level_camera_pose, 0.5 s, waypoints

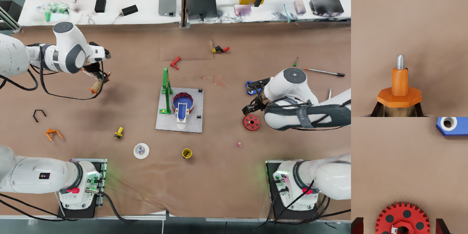R 385 858 323, 0 100 2, 96 0 27, 84. L -426 825 510, -1 100 0, 84 1 -54, 36. Camera 930, -3 94 33, 100 3 0
R596715331500600502596500527084 L394706377499600500584501446036

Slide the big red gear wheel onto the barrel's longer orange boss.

R596731330499600499596501527085 L394706377499600500584501446000
